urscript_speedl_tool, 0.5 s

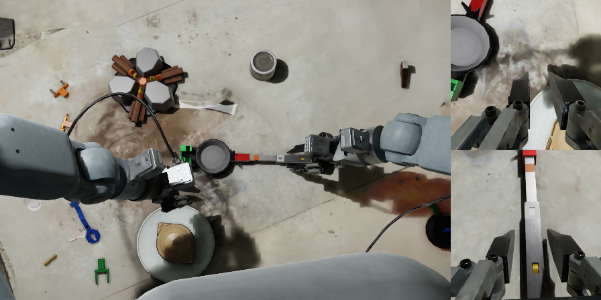R 152 1187 225, -65 76 2, 4 1 100, 34. L -59 1110 132, 57 82 -3, 26 -21 -94, 19. Camera 1204, 0 98 20, 100 0 0

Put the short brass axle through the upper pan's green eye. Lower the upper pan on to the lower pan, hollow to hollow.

speedl(in_tool([0.000, 0.000, 0.000, 0.00, 0.00, 0.00]), a=5) # right
rq_move(169) # right
speedl(in_tool([-0.162, -0.103, -0.138, 0.41, -0.16, -0.42]), a=5) # left
rq_move(211) # left
